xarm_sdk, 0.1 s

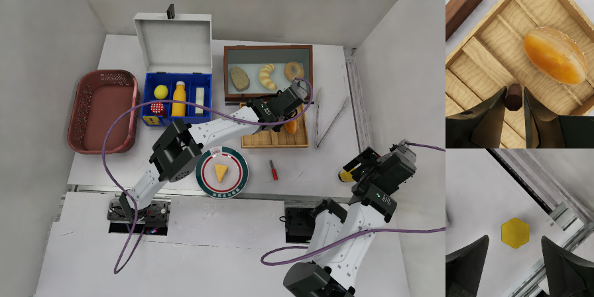R 158 -443 122, 54 -52 -66, -69 -72 0, 66. L 339 -166 100, 50 -43 -75, -66 -75 0, 18. Camera -26 25 839, 31 0 -95, 5 -100 2
right.set_servo_cartesian([157.8, -442.7, 121.6, -179.7, -48.9, -44.2])
right.set_gripper_position(651)
left.set_servo_cartesian([338.7, -165.7, 99.8, -179.7, -41.6, -41.3])
left.set_gripper_position(177)

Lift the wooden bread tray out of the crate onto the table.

right.set_servo_cartesian([149.0, -435.6, 106.5, -180.0, -45.6, -44.1])
right.set_gripper_position(650)
left.set_servo_cartesian([338.9, -167.6, 102.7, -179.9, -42.1, -41.3])
left.set_gripper_position(0)
